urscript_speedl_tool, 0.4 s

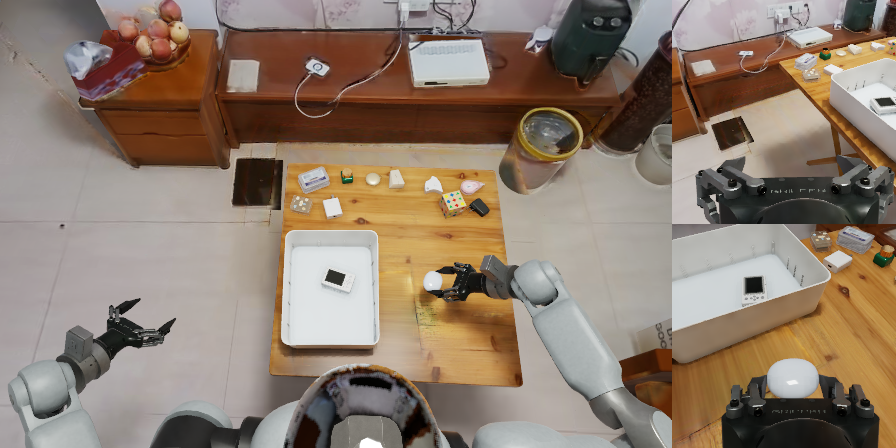R 270 1187 418, -58 76 28, 44 0 90, 59. L -405 1083 315, 37 61 70, 89 -2 -45, 102. Camera 1298, 1 90 44, 100 -1 0

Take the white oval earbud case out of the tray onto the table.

speedl(in_tool([-0.093, 0.066, -0.005, -0.17, 0.01, 0.21]), a=5) # right
rq_move(170) # right
speedl(in_tool([0.000, 0.000, 0.000, 0.00, 0.00, 0.00]), a=5) # left
rq_move(0) # left
